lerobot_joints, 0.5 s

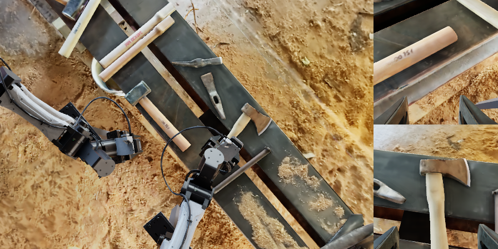R joints 27 79 43 -6 13 11, 357 -112 135, 75 13 -65, 18 -98 0, 67. L joints -78 40 23 -36 -35 -37, 135 75 117, 66 -37 -65, -49 -87 0, 45. Camera 234 -55 1362, 5 6 -100, 77 -64 0
{"right_j1.pos": 26.5, "right_j2.pos": 79.1, "right_j3.pos": 43.3, "right_j4.pos": -6.0, "right_j5.pos": 12.7, "right_j6.pos": 10.8, "right_grip.pos": 68, "left_j1.pos": -78.3, "left_j2.pos": 39.7, "left_j3.pos": 23.4, "left_j4.pos": -36.0, "left_j5.pos": -34.6, "left_j6.pos": -36.5, "left_grip.pos": 46}

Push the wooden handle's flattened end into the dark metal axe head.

{"right_j1.pos": 26.7, "right_j2.pos": 78.8, "right_j3.pos": 44.2, "right_j4.pos": -6.7, "right_j5.pos": 13.6, "right_j6.pos": 10.8, "right_grip.pos": 69, "left_j1.pos": -78.3, "left_j2.pos": 39.7, "left_j3.pos": 23.4, "left_j4.pos": -36.0, "left_j5.pos": -34.6, "left_j6.pos": -36.5, "left_grip.pos": 47}
